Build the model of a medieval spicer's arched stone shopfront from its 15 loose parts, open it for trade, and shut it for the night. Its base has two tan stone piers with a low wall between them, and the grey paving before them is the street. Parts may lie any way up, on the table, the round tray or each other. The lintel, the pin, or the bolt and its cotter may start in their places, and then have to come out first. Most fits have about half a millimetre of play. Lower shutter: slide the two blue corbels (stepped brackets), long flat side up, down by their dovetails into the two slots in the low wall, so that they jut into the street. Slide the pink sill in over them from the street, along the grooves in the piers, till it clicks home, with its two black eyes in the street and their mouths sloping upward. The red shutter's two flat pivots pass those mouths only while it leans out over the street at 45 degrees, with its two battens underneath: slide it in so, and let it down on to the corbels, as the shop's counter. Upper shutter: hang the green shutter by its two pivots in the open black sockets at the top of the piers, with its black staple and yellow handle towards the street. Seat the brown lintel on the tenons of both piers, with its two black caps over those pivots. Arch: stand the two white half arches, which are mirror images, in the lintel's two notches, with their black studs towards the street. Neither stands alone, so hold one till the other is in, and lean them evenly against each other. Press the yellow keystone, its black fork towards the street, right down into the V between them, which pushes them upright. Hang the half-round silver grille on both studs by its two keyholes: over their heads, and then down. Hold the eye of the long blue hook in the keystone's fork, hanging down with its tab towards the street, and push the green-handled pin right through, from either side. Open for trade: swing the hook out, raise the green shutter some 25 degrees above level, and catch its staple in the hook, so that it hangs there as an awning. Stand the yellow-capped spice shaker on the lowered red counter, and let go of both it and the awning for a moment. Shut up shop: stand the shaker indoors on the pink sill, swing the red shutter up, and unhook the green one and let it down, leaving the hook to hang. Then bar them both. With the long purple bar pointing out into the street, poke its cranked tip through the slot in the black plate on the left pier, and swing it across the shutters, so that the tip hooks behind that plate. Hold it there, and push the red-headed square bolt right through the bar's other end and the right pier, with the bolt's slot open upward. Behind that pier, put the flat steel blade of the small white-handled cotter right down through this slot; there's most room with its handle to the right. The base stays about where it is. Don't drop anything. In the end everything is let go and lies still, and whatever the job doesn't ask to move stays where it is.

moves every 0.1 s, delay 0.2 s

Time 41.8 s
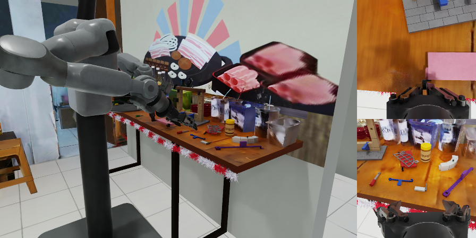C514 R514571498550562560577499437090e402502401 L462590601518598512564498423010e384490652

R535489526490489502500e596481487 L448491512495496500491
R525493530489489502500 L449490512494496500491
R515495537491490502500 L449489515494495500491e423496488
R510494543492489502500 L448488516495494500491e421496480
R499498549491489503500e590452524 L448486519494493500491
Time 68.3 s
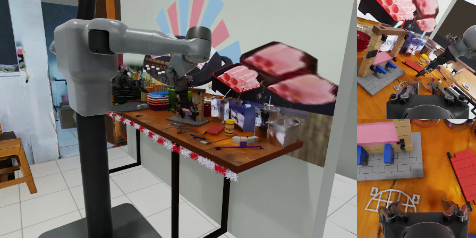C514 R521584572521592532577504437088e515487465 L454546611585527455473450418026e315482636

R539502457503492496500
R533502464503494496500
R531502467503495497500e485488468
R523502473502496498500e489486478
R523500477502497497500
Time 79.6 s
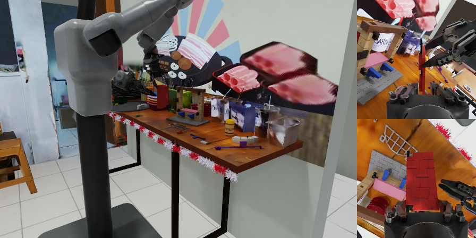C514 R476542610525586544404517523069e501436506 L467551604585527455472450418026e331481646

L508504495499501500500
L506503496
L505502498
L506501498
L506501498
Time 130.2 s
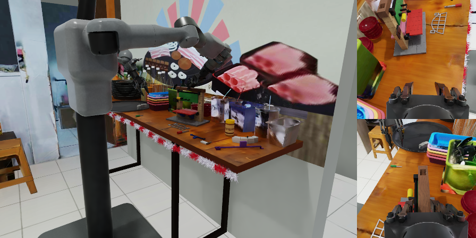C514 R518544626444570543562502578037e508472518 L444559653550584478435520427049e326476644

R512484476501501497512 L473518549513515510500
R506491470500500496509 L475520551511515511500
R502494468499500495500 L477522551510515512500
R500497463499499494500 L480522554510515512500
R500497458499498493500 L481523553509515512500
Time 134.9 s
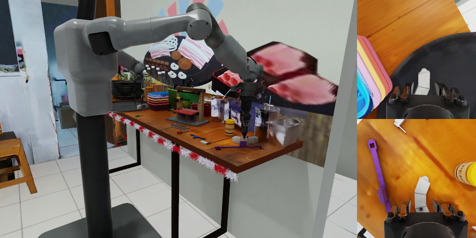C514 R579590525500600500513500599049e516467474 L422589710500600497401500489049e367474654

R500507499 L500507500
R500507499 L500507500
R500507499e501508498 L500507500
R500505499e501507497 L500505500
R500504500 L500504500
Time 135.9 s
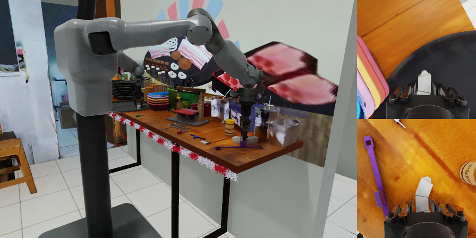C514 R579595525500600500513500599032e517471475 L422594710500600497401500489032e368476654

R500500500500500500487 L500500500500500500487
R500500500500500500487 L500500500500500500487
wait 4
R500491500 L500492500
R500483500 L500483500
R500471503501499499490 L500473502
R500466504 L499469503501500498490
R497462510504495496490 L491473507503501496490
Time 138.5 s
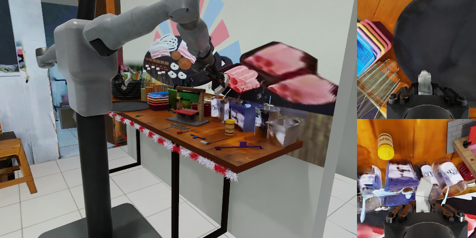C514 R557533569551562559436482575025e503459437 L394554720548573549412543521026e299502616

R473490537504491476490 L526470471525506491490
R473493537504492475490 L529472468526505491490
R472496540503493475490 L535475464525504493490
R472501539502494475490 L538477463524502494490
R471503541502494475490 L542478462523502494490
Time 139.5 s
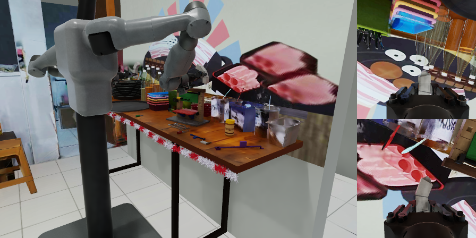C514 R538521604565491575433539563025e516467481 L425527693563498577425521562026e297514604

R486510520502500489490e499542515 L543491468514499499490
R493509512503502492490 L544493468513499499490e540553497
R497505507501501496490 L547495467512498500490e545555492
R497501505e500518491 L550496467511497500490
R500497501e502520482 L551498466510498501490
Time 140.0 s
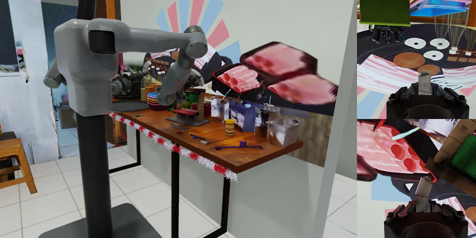C514 R531527615562474574444552565025e516484496 L449523674561476576423503563025e317532613

R504499496 L551501467508498502490e555518522
R502500497 L551504468506498503490e559498544
R500498500e500516487 L554502466507500504490
R499497501e499520484 L552505467505500504490
R503499497 L549507470503499504490e557505510
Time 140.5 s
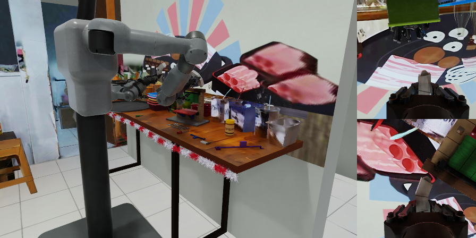C514 R530527615561474575444552564025e516489492 L472523659559469575420492560026e341545618

R502499498 L540507478501500504490e545502507
R500498500e498514490 L531507483500501504490
R500498500e498517487 L525507487500500504490
R503500497 L526507486499500503490
R502499498 L523506488498500503490e529496504
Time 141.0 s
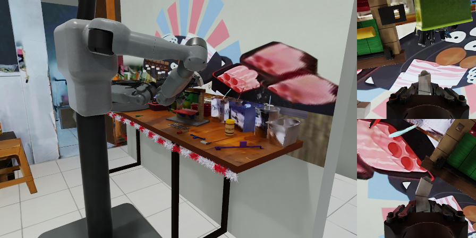C514 R530527616561474575443552564025e516496487 L492528646561472574421485560026e364547623

R500497500e498511492 L521505490498499503490e527493507
R500497500e497514490 L517501492
R502500498 L514502492500500501490
L506501498
L502498500e504496504
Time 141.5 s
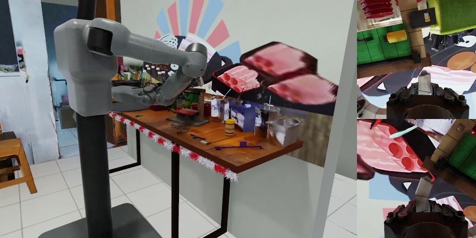C514 R531527615562474574444552564025e515501483 L502531641562477575422483560026e376547622

L500498501e502495505
L500497501
L500498502
L500498502
L500498502
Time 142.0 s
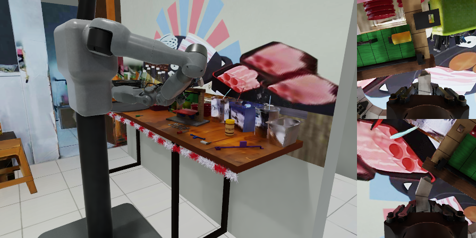C514 R531527615562474574444552565025e515502483 L504532640562477575422482560026e378546622

L500498501
L500498501
L500498501
L500498501
L499498501
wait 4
R500502500 L500502501
R500505500 L501506501499500501490
R501507499 L501509501
R500509500e496515494 L500509500
R500509500e495518493 L499506498e503496504
R502511498 L498503495e503495505
R501508496 L501501498495501505490
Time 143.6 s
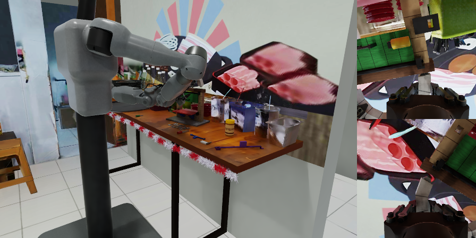C514 R530528615561474575444552564025e514504482 L503534641562478575422482560026e377546622

R498504496 L503503501489501509490
R500503500495501504490e499503489 L504501502487500510490
R502504503490500508490e500498486 L504502502488500509490
R503499502492500508490 L503501502491500507490e498508490
R504499502493500507490 L502499501496500503490e496511488
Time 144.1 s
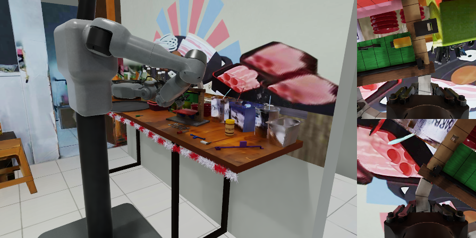C514 R531531615563480575442553562025e513506479 L504536641564497577424481562026e378545624

R504501503493500507490
R504500504493500507490
R502498503495500504490
R501497502 Le497505494
Le497505494
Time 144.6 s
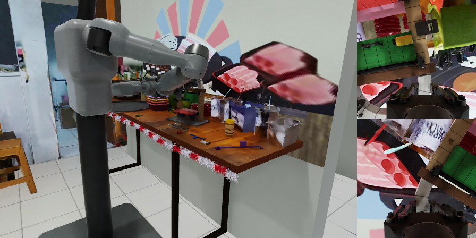C514 R532532617564499577436553555025e514502476 L504536641564504577425482563026e377547621

hold
hold
hold
R500502500499500499490 L500502500502501500490
R500503501498500498490 L500503499504501500490
R500503501 L500503499503501500490
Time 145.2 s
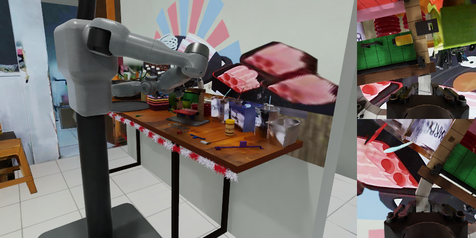C514 R532531617564500577435554554025e515501476 L505536641564503577425482563026e377549619

R500503500 L500503500
R500502500
R500502500
R500502500
R500502500
R500502500
R500502500
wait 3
R500501501498501498490 L500501500502500503490
R499500501496501496490 L501500500505501505490
R499499501497500497490 L500500500503501503490
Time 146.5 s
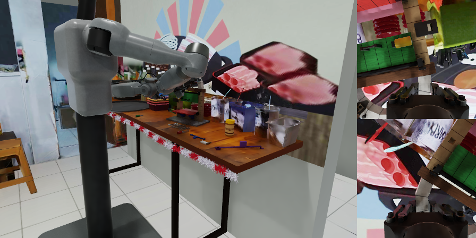C514 R532532617564500577437556553025e515501476 L505536641565501576426479563026e376548620

hold
hold
hold
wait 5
R499499500500500500514 L500499500500500500514
R499499500500500500512 L500499500501500500512
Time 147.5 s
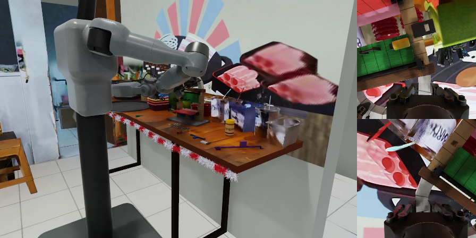C514 R532532617564501576439560551025e515500477 L505536641566501576427475564026e376547621

R500500500500500500510 L500499500500500500509
hold
R500503500 L501499498
R500503499 L501499498
R500503499 L501499498
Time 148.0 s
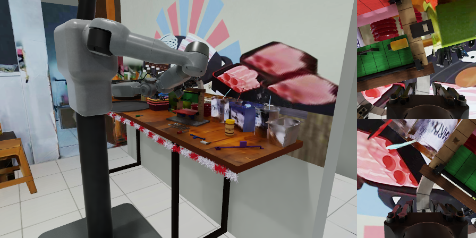C514 R532531618564500577439560551036e515500477 L504536642565501576427474563036e375547621

R494503493 L495499491
R490503487 L490499486
R488506486 L490500483
R493507490 L494501488
R494507492 L496500490
R494506492 L495500490
R493507492 L495500489
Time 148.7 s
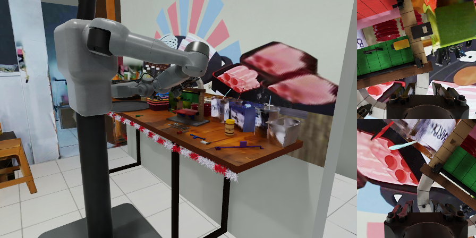C514 R528530613564499577439560552036e515500475 L501536638565501576427474563036e373548620

R494506493 L496501491
R495506494 L496500492e496505493
R495506494 L496500492e496506493
R495506494 L497501492
R496506494 L498499493
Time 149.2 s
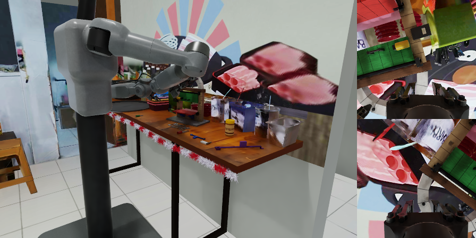C514 R526530610564499577439560552036e515500473 L498537634565501576427474563036e372550619

R498506496 L499499494
R499506497 L500499495
R499506498 L501500496
R499506498 L501500496
R499506499 L501500496
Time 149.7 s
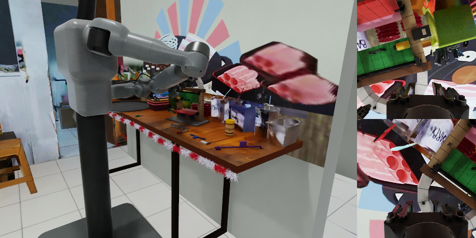C514 R525530609564499577439560552036e515500472 L497536634565501576427474563036e371550618

R499506499 L501500496
R499504499 L501500496
R499504499 L501500497
R499504499
R500504500
R500503500
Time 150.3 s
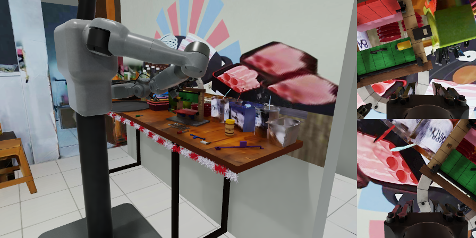C514 R525531609564500577439560551036e515500472 L497536633565501576427474563036e371550618

R500502500
R500502500
R500502500
R500502500
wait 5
R496501498498500506518 L484504506494498499520
R493502495496500512518 L469508512488497498520
R490494494496500516513 L455511519483495497514
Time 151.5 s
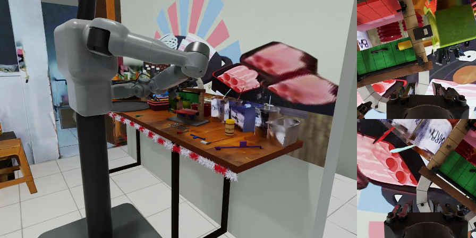C514 R525533609565503576438560551039e515500471 L496537633565502576427476564039e369551617

R490493492495500518500 L449512522480494496500e451505485
R490491493496499520500 L446512523478493496500e448505480
R491491493496499521500 L445513525478492496500
R493491492496500521500 L446510526479491496500
R493490493497500521500 L446511526480490496500e457496481
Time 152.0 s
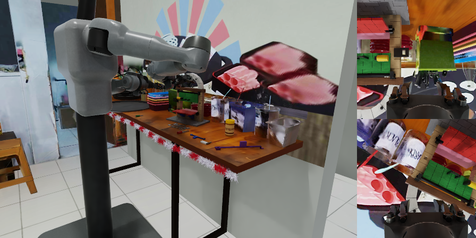C514 R518536605558533575420541544054e515495466 L473545642559525577420501560056e350552612

R494491493498501523500 L447510527480489496500e461499474
R495492493498501524500e499480486 L446513527480488496500
R497492493499501524500e498480485 L447510529481486497500
R499492493499502524500 L446511530482485498500
R499494493500503525500 L448510532483485497500e483500479
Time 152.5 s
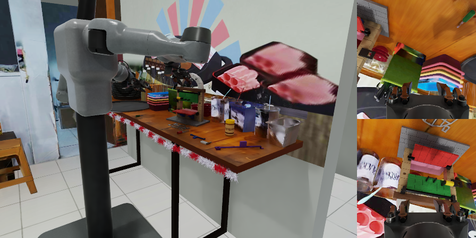C514 R511536601535560571409505541054e514489459 L447553653547551572412526539056e331549604

R499494494501503525500 L447512532482484497500e488502481
R499496493501503525500 L447513533482482498500
R500497494502504525500e496491486 L447513535484481499500
R500498494503505525500e496492487 L449514534484481500500
R501500493502505525500 L449514535484480500500e468454541
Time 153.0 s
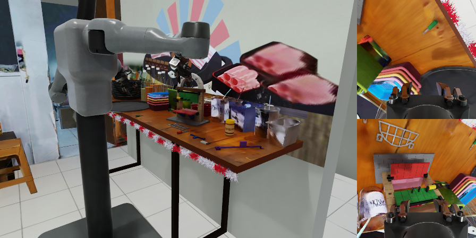C514 R506535598505571570418463543054e512485452 L421561666531573561407538502056e323547598

R500500493503505525500 L448513538486480501500
R500502494503506525500 L447514538486480503500
R500503493503507525500 L449516537486478503500e478444536
R500503494504508525500 L448514540488477504500e486447533
R499504494504508525500e494502488 L449516538488477505500
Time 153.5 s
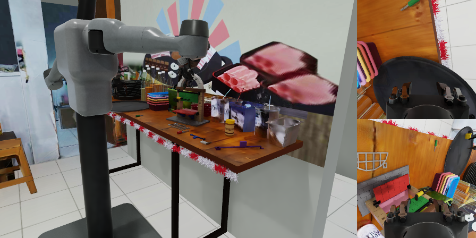C514 R503534595478563575448428545054e510485446 L397569681512589545414532460056e313529612

R499505493504509525500e494502488 L450516539488477505500
R501505494504510524500 L452516539488476505500e507457531
R500505494504510524500 L451515540489475507500e512449535
R499506494504510524500 L460511534493481507500
R500506495504511524500 L470508527496486505500
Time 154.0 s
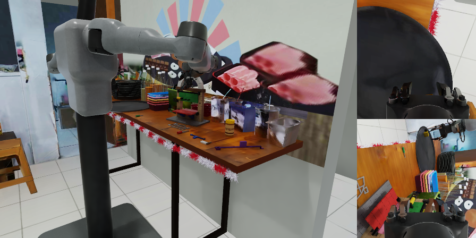C514 R502534594465542584492410542054e508488441 L374577698491597524437513423056e311507627

R500507495504512524500 L480507518496489504500e513471518
R498506495504512523500 L483504517497491503500e513485514
R497506495504512523500 L483501516499493503500
R497506496503513523500 L490504510498494502500
R497507496502513523500 L496501505499497501500
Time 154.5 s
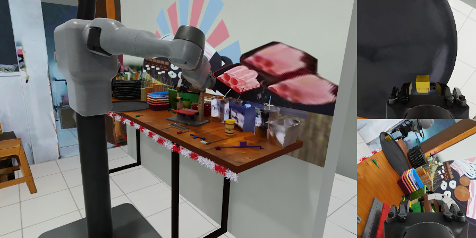C514 R503534592472517594543415529054e504492435 L361581709479597512455501410056e318494637

R496505497503513523500 L500499503e501488504
R497504497502514522500 L500499502e499483504
R496505497501514522500 L497497502
R497503498501515522500
R497504499501515522500 L500498502
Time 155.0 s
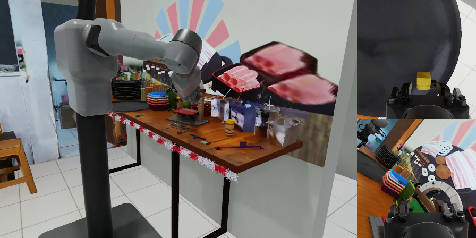C514 R504536591491506599576436511054e501495432 L360582710477597511458500409056e320495638

R496503499500515521500
R496503500500515521500 Le500492502
R495500502500514521500 Le500490502
R497500503499514521500 L498498502
R498498504499512519500 L499498502
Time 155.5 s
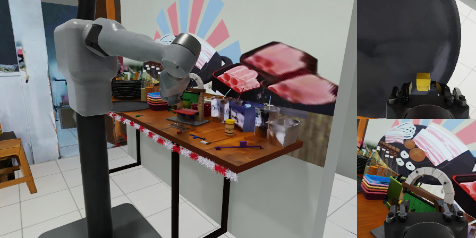C514 R506538590519508598594470484054e501498432 L360582710477597510458500409056e320494639

R497497505498510516500 L500498501
R499496504498508512500 L500498502
R498493505500506509500 L500498501
R499495504501503505500
R497495503
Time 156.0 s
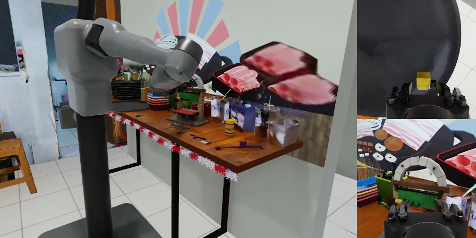C514 R508540590535520591593498464054e502501436 L360582710477597511458500409056e320492639

R499497501
R499497501
R499497501
R499497501
R499497501
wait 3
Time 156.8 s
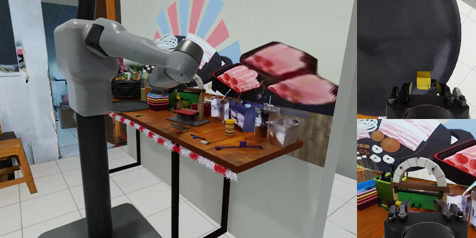C514 R507539591536520591593501463054e503502437 L360581710477597511458500409056e320492639

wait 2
L498510501
L497518502
L496521500
L497517500499501500500
L497513501
L498510500
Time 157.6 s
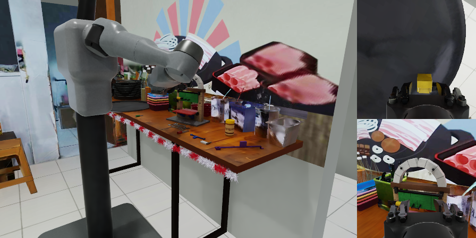C514 R507539591536520591593501463054e503502437 L359587711478597511458501409056e321495639

L498509499e502498501
L498508500e501496502
L496506501
L497505502
L499504501
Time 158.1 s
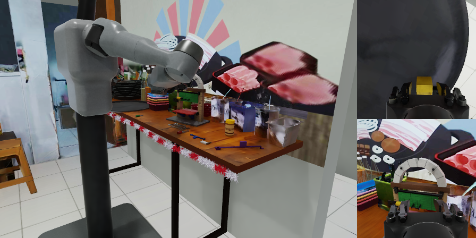C514 R507539591536520591593501463054e503502437 L359591711478597511457500410056e321495639

L500505500
L500505500
L499503500500501500463
L499502500500501500463
L499501499500500500473
